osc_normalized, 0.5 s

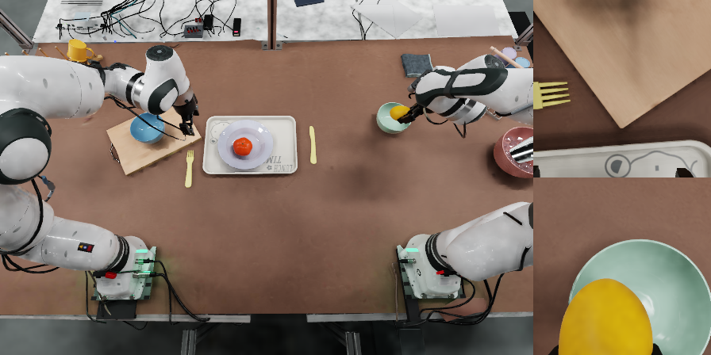R 496 -494 129, 21 19 -96, 71 -71 1, 54. L 468 304 124, 0 0 -100, 99 -10 0, 84. Camera -97 20 1040, 36 1 -93, 0 -100 -1

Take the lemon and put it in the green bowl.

[0.016, -0.091, -0.004, 0.006, -0.002, -0.010, 0.70, 0.000, 0.000, 0.003, 0.000, 0.000, 0.000, -0.87]
